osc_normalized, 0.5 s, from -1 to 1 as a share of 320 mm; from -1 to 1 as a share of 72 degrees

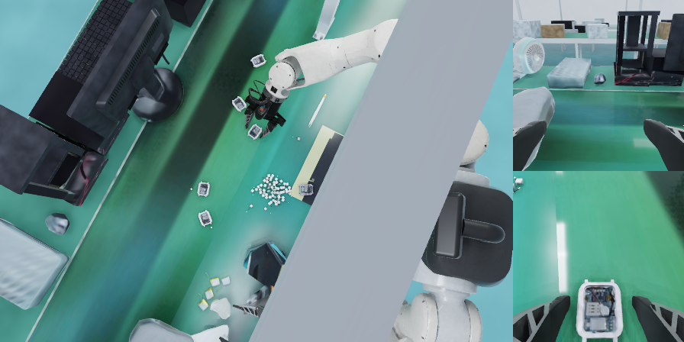R 473 -280 17, 30 57 -77, 89 -46 0, 55. L 459 299 255, 92 -28 -26, -29 -96 0, 82. Camera 427 61 1336, 2 -15 -99, -99 -13 0

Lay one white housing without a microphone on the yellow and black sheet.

[0.004, 0.006, -0.011, 0.004, 0.004, 0.001, 1.00, 0.000, 0.000, 0.000, 0.000, 0.000, 0.000, -1.00]
